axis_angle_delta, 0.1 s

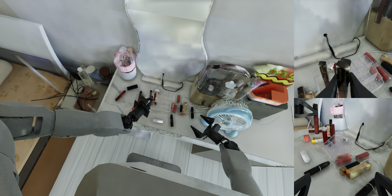R 429 -157 95, 49 87 -6, 87 -49 0, 89. L 467 136 151, 88 -40 -26, -41 -91 -1, 18. Base. Head 15 66. Camera 142 72 931, 39 10 -92, 26 -96 0

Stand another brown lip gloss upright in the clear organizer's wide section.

right rotation: -0.71 0.29 -0.64 0.1; gripper: 8.9
left position: 0.3 -0.7 -0.2; rotation: -0.46 -0.76 -0.47 3.0; gripper: 1.2
base: 0.0 0.0 0.0
